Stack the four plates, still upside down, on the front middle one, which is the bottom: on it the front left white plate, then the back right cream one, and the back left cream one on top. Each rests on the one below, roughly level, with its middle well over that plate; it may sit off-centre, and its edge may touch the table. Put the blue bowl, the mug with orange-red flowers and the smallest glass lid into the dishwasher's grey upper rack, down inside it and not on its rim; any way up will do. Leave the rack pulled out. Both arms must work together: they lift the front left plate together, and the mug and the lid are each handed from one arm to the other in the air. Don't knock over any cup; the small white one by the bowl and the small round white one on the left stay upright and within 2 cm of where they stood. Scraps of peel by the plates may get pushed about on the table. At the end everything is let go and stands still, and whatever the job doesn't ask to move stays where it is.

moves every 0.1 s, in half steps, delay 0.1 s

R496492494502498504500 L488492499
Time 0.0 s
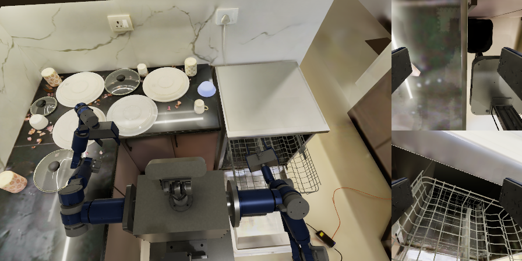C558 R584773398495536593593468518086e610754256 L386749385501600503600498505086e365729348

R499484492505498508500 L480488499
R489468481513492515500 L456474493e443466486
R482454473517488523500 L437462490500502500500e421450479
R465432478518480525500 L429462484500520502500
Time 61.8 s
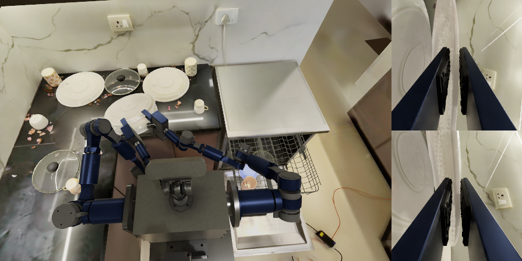C558 R427736428428499569509401509007e553737354 L401736414444503582484402493008e404677364

R500502498500500498533
R500502498500500498533
R500500500502500500513
hold
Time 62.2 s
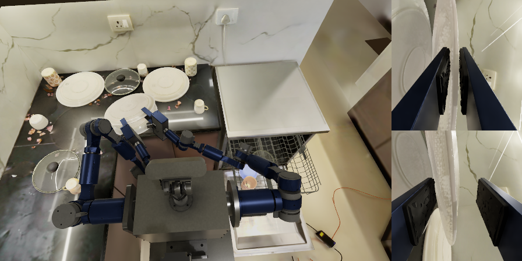C558 R427735428428499569510401509040e553737354 L401736414443503582484402493008e404677364

hold
hold
R508498493
R517496485
R530494470
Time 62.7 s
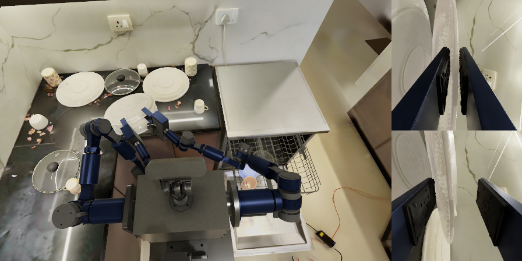C558 R428734427428499569510401509040e555738354 L401736414443503582484402493008e405678364

R543494459
R551488455 L502506500500500506492
R553482453 L504512500501500514492
R551480455 L506520498503500516492
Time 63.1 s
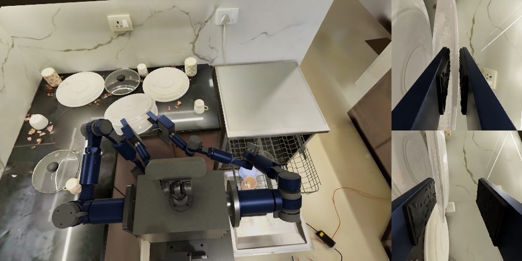C558 R437732418428499569510401509040e565741355 L401737414443501582487401493008e406679364

R549480455 L506524496505500518492
R536484468 L506524496507500514492
R521490481 L506524496509500511492
R510496493 L502516496506500506492
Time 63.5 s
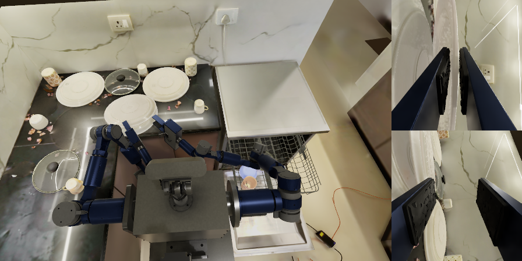C558 R446728410428499569510401509040e573742356 L402742414443491582498401488008e412688364

L502506498
hold
hold
hold
R512498501 L499498484484500501540
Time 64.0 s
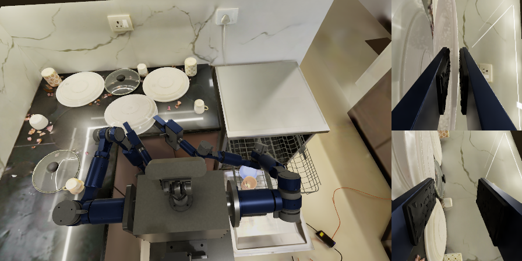C558 R447728409428499569510401509040e575742356 L402743413443488582500401486008e414691364

R526498502500500498500 L498500468470500500540
R554498501500498494500 L497496482484500499523
R576498503500496494500 L500496498
R594498506500496494500 L496514494481500487500
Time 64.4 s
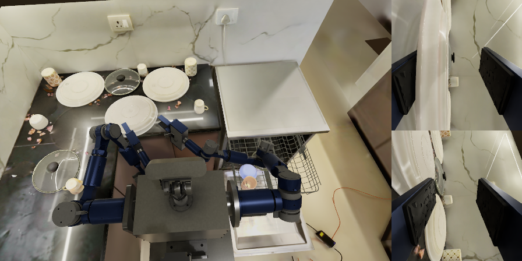C558 R455727409427501568508401509040e584739358 L402744409444500583500400500049e410685364

R602496506501498492500 L493532486462500472500
R604496507501498492500 L491526483468498474500
R604496505501496492500 L493520482477498483500
R602498504501498492500 L498514476491500491500
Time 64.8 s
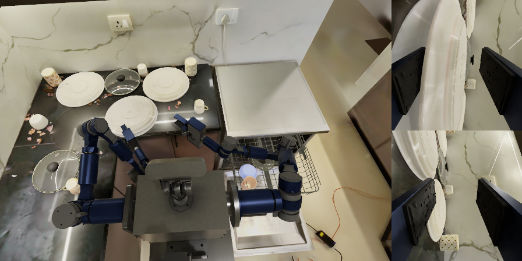C558 R477726410425504566502400509040e607730360 L401748407445525580486403521049e402676364

R600496506501498492500 L498510470
R598496506501496492500e602424470 L500506466
R598496506501498492500 L500500468e496516502
R598496504501498492500 L501484480506502496500e490510501
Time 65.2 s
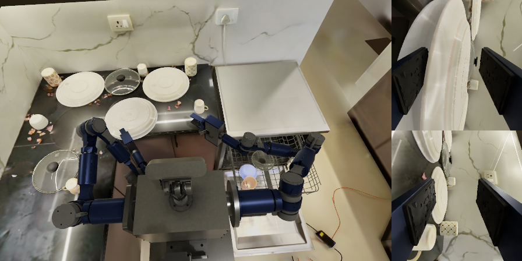C558 R498726410424509564496400509040e629715354 L400749401446528579483404523049e400676364

R598496504500496494500 L503466490515504491500
R594496506500498494500 L505444520529510486500
R586496505500498494500 L509428549541516481500
R560496504500498496500 L511424555544518475500
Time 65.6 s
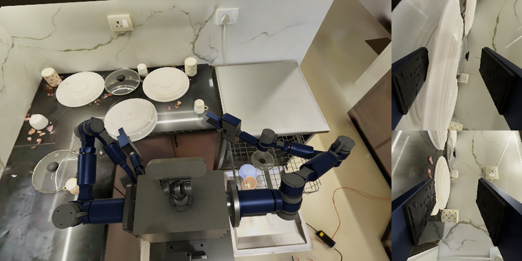C558 R517725410422512561491401508040e645701342 L401742401453521586476403510049e397676364

R538498502 L511426555542520473500e452484495
R518500501 L511432553538524472500e444486493
R506500500 L511440549536526468500
L513450543530528468500
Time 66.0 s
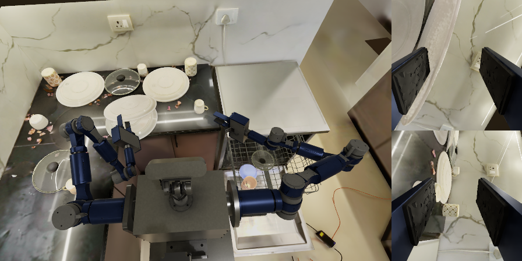C558 R525725411422513561489401508040e650696336 L404727413471501596456411488049e388672363

L516458539524532467500
L518466535520534465500
L520474531516536467500
L522482527510538467500e429496476
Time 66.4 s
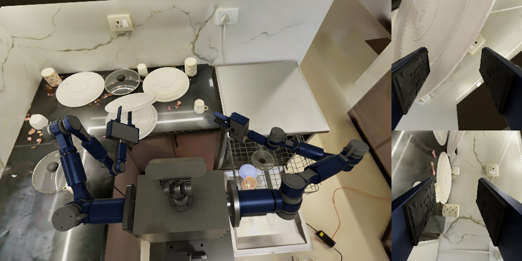C558 R525725411422513561490401508040e650696336 L408719421494489599432428488049e377669360

L522490525506540464500e426500471
L523498523500540464500
L523504519494540466500
L525508518490538465500
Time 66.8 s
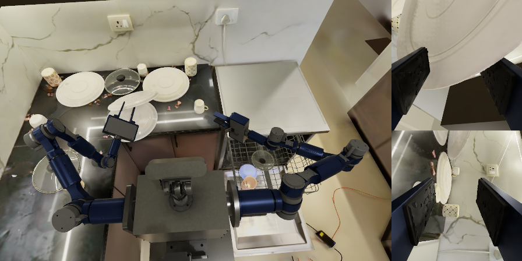C558 R525725411422513561490401509040e650696336 L413719427521485597415449510049e364668355

L525508516486538467500
L525512516482536467500
L525510516478534469500
L525512516472532468500e473494480
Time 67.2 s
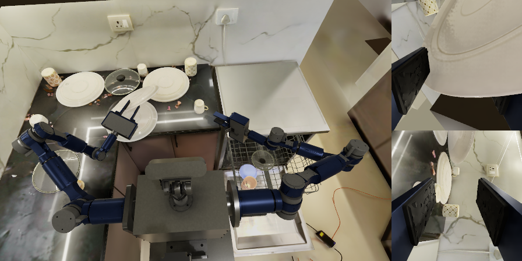C558 R525725411422513561490401509040e650696336 L419721431544489589412475540050e356666350

L525510516470530468500e479498485
L525510518464526464500
L525514518454522459500
L527514522439522450500
